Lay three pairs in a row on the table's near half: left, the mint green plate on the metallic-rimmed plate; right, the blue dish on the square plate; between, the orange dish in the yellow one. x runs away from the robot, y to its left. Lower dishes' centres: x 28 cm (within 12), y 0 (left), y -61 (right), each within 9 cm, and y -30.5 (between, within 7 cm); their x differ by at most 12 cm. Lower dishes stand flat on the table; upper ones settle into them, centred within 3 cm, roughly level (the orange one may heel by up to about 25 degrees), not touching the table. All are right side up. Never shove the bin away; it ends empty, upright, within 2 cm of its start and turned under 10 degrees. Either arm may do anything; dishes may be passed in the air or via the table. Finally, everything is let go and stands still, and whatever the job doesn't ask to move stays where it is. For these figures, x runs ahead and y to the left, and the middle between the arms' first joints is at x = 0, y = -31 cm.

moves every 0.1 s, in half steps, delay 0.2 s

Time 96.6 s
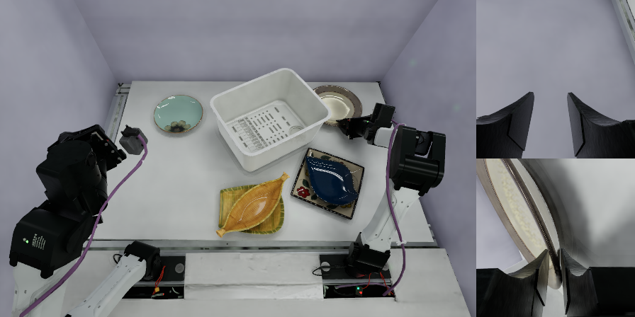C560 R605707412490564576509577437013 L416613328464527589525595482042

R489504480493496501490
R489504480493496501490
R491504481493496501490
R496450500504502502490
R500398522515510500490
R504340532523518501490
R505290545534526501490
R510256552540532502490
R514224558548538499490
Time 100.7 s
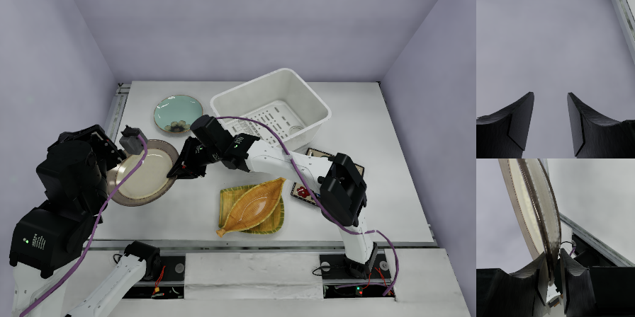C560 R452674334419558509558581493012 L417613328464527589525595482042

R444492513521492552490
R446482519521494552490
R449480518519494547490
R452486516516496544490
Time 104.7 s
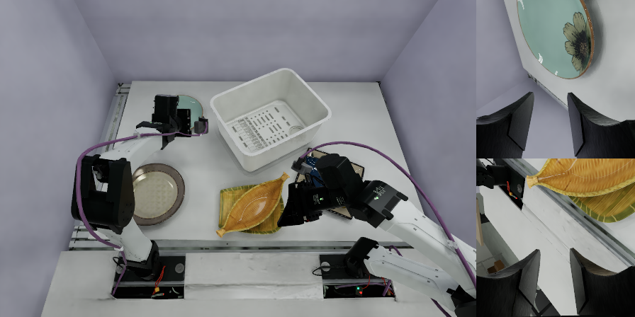C560 R532671302426567509565568535035 L444684397504569572497572431042

R491502501 L496498505
R491504501 L496498505
R489504500 L496498505
R489504500 L496498505
R491504501 L497498503
R490504502 L497498503
R491504501 L497498503
R491504501
R491504501
R491504501
R489504500
R491504501 L499510508503500499500
R491504501 L499522513507500499500
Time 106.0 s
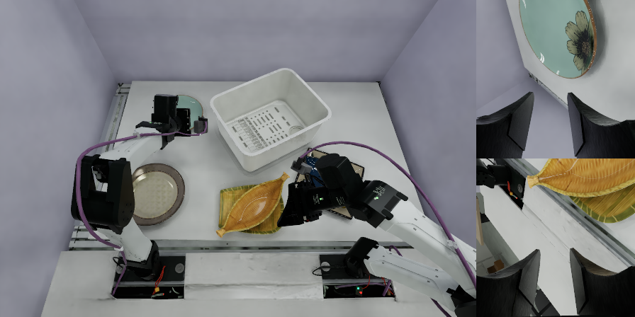C560 R532671302426566508564568535035 L443683398503569573497573432042

R494502499 L499542513507500499500
R494502499 L499562506
R496502500 L501582498
R496502500 L502590496
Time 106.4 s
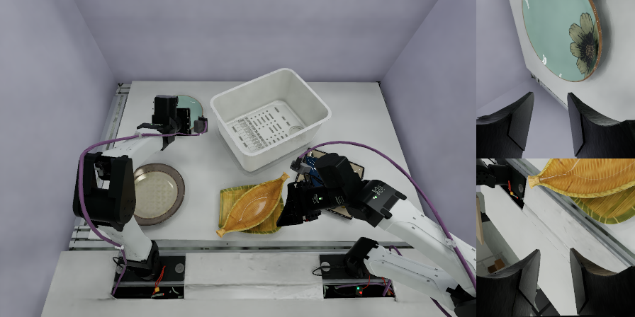C560 R531671302425566508564568535035 L443687400503566575497575434042

R494502499 L502590494
R494504499 L501588492500500500500
R494502499 L502566501
R496502500 L502548510500500500500
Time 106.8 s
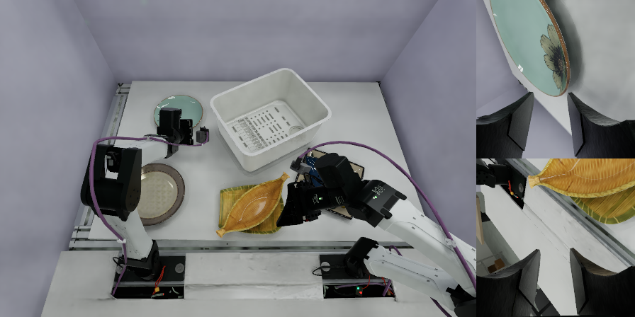C560 R531671302425566508564568535035 L443703398503568573497573432042

R496504500 L501526522498502499500
R496504500 L501518529494502499500
R496504500 L503518529492502499500
R494502499 L503516523492502499500
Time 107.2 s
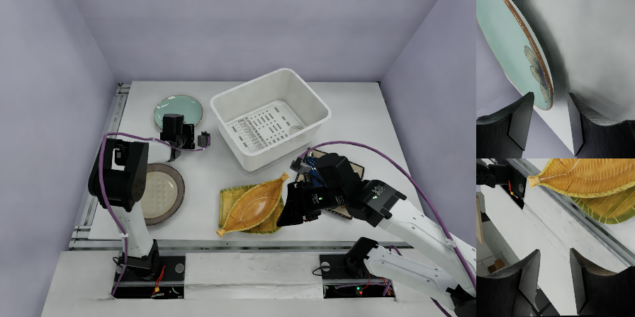C560 R531671302425566508564568535035 L443707402503567575496575433042

R494504499 L505516498490502498460
R494502499 L505516478489502500460
R496504500 L505510474490500498473
R496504500 L505506474492500499490
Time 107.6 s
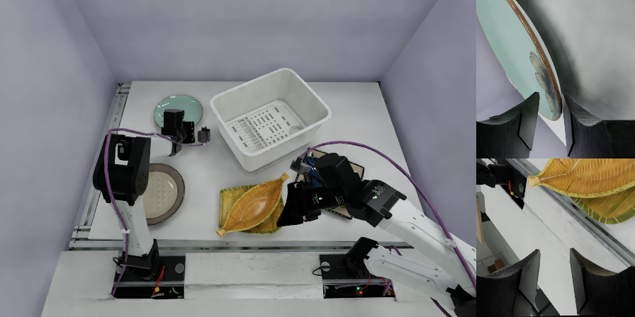C560 R531671302425566508564568535035 L442708405502567574496574433011

R496504500 L506502481494500498490
R496504500 L507500488496502498490
R496504500 L507500488
R496502500 L505500487
L507500488
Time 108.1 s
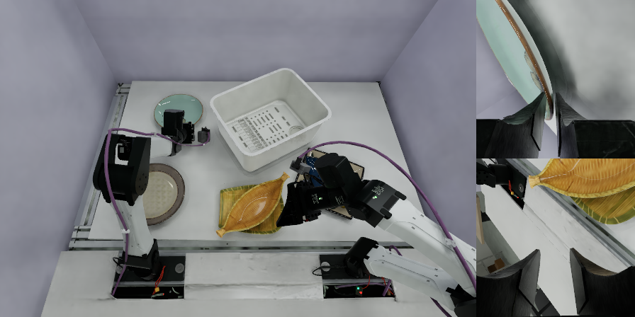C560 R531671302425566507564569535035 L442707405502567574496574433011

L507500488
L507500488
L508500486
L507500488
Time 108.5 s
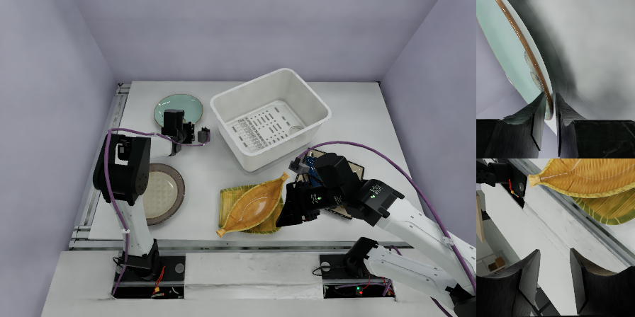C560 R531671302425566506563569536035 L442707405502567574496574433011

L505500487
L505500487
L505500487
L507500488
L508500486
L505500487
L504460495507500499490
L501418503520498500490
L494362499535488500490
L488320493546478498492
L481326448542464498494
L474320422546450498494
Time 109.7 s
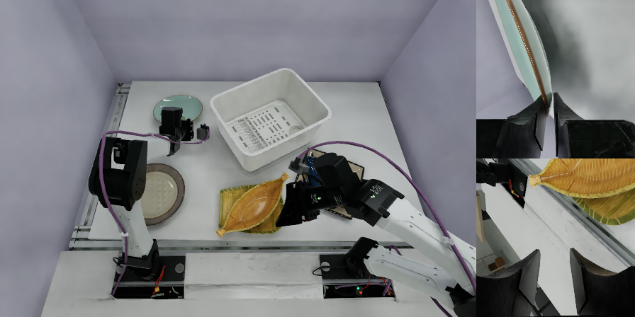C560 R531671302425566506563569536035 L441700403500564577497577436007

L476332381546438498494
L476354353545428497494
L467400321537418500494
L460442296527412503494
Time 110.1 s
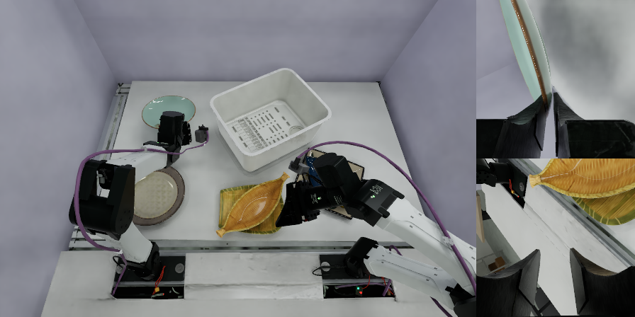C560 R531671302425566506563569536035 L441684386484557581507582443007

L457470284527410503494
L455484279530410502494
L469498302534418501494
L478508326536426502494
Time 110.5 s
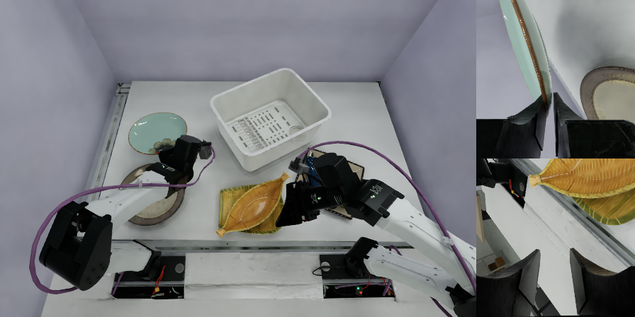C560 R531671302425566506563569536035 L442683355461555574523583449007

L485548341519438506494
L494580345502450510494
L504592373490464502494
L514598401482476490494
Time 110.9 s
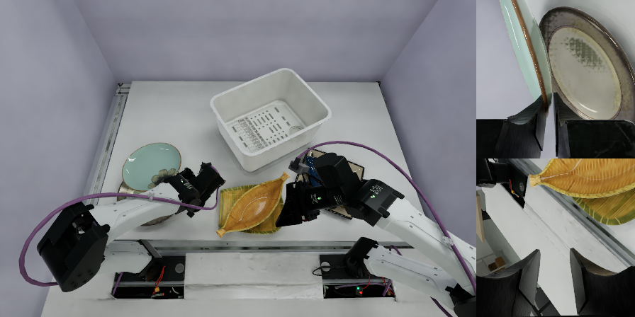C560 R531671302425566506563569536035 L444695331446559560537581455007

L499580436480480476494
L488570456472482469494
L485548470474486474493
L486536477479488478493
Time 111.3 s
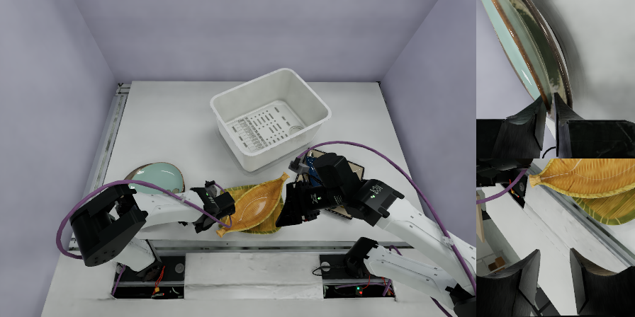C560 R531671302425566506563569536035 L446704323445564554544577454009

L491524481481494488514
L494514484485496494500
L491504490487498499518
L491500492488496497508
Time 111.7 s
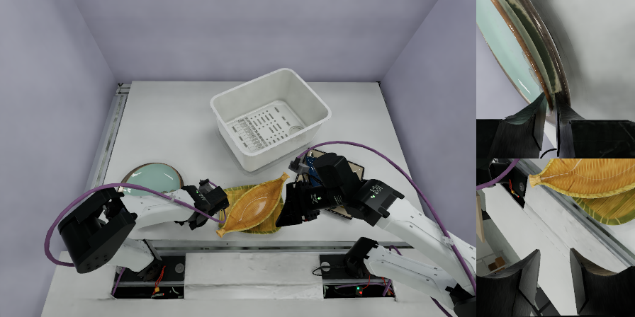C560 R531671302425566506563569536035 L443704324446567551548574453019

L489494480487490495520
L487490469486486492517
L507482453484486491512
L524480438483486489500
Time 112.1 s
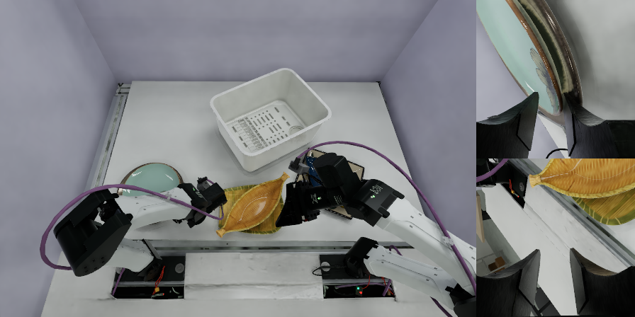C560 R531671302425566506563569536035 L442702325446567551549574454040

L534468441483492493500
L534460445486496498500
L520454454488494502500
L503446462491492505500
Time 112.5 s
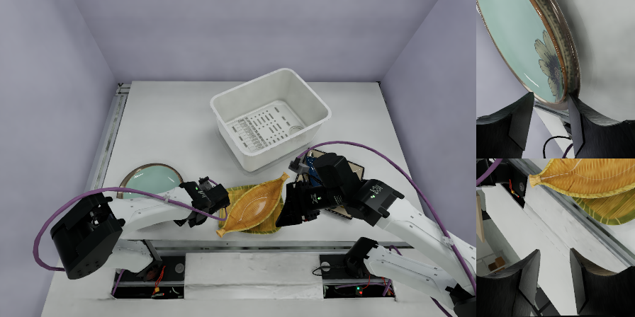C560 R531671302425566506563569536035 L447699319450573547553569451042

L488436471494492508500
L486428477496494509500
L490428483499496506500
L494434489502498505500
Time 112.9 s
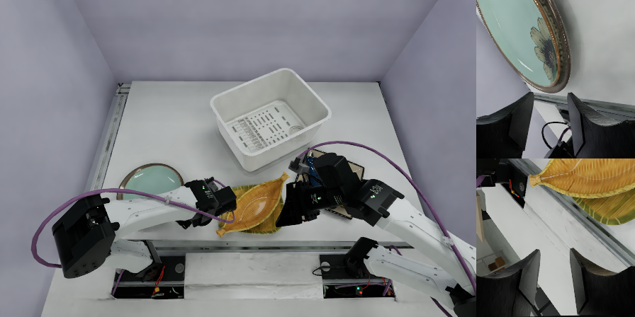C560 R531671302425566506563569536035 L451692317451575544556566450042

L491450492501500509500
L487464495502500512500
L483480495499500513500
L482492497499500513500
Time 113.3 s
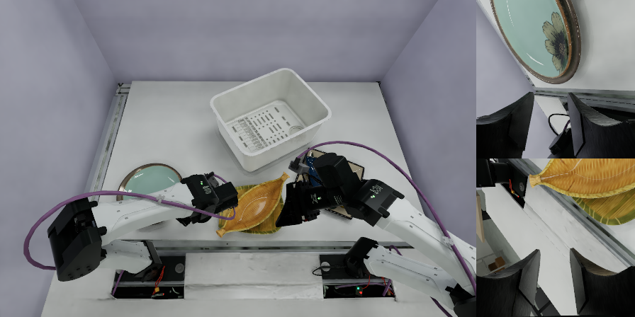C560 R531671302425566506563569536035 L452686316452575545557566451042

L484492497502500512500
L484492496502502512500
L484492496502502512500
L484492497502500512500
